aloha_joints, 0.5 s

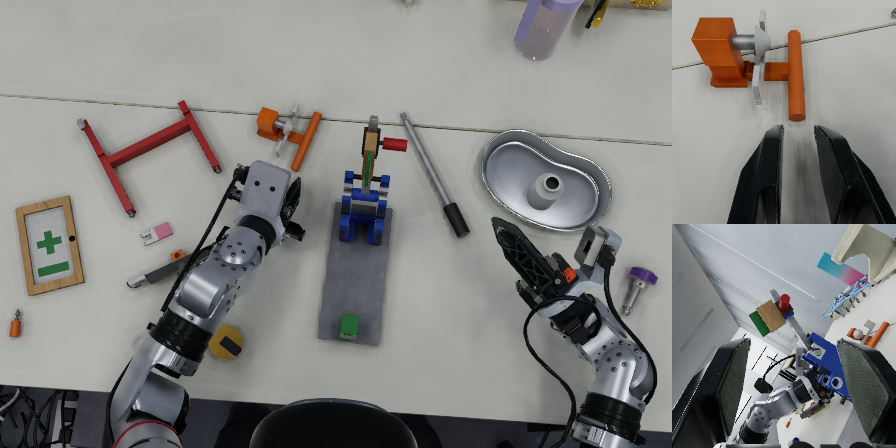R joints -15 -36 -19 13 84 56 49, 304 -170 150, 64 69 32, 50 -7 -86, 55. L joints -35 26 -23 6 -40 38 13, 399 81 20, 83 -27 -49, -31 -95 0, 20. Camera 68 2 925, 29 1 -96, 5 -100 0
[-0.617, 0.451, -0.405, 0.099, -0.690, 0.662, 0.219, 0.24, -0.254, -0.622, -0.338, 0.231, 1.464, 0.973, 0.858, 0.67]

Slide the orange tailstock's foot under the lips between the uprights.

[-0.624, 0.455, -0.403, 0.095, -0.688, 0.647, 0.212, 0.23, -0.254, -0.622, -0.338, 0.231, 1.464, 0.973, 0.858, 0.68]
